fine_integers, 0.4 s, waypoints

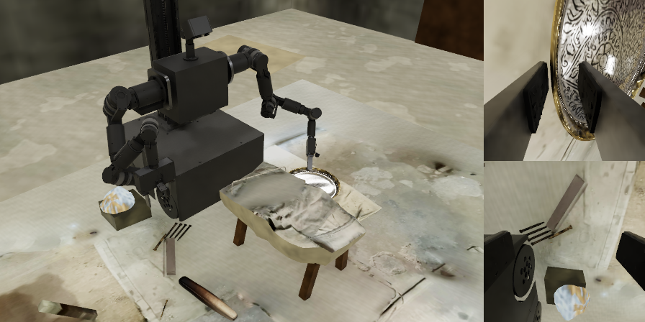R 295 -408 331, 0 1 -100, 0 -100 -1, 86. L 291 564 26, 42 -45 -79, 53 -59 61, 23. Camera 1510 -1046 1425, -62 55 -56, 67 75 0
29535,-40785,33105,-31329,48,-52,8600,29105,56431,2614,23416,9031,3206,2347

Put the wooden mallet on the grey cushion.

29536,-40774,33108,-31329,55,-39,8600,27953,57311,4519,23409,9122,3166,2416
